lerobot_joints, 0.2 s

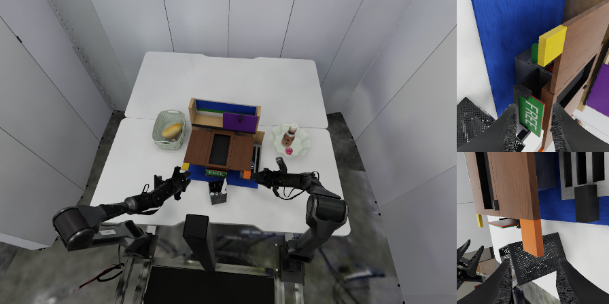R joints -6 97 -40 76 62 -48, 288 -150 141, 21 84 -50, -12 -49 -86, 33. L joints -41 68 -19 -48 -14 -66, 256 147 148, 72 -38 -58, 63 0 78, 27. Camera -158 -44 1065, 52 3 -85, 9 -100 3
{"right_j1.pos": -6.2, "right_j2.pos": 97.2, "right_j3.pos": -39.6, "right_j4.pos": 76.0, "right_j5.pos": 62.4, "right_j6.pos": -47.5, "right_grip.pos": 33, "left_j1.pos": -40.6, "left_j2.pos": 67.6, "left_j3.pos": -18.9, "left_j4.pos": -48.1, "left_j5.pos": -14.1, "left_j6.pos": -65.9, "left_grip.pos": 27}

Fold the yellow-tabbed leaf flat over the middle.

{"right_j1.pos": -6.2, "right_j2.pos": 97.2, "right_j3.pos": -39.6, "right_j4.pos": 76.0, "right_j5.pos": 62.4, "right_j6.pos": -47.5, "right_grip.pos": 34, "left_j1.pos": -48.2, "left_j2.pos": 76.1, "left_j3.pos": -9.8, "left_j4.pos": -45.4, "left_j5.pos": -45.1, "left_j6.pos": -69.6, "left_grip.pos": 28}
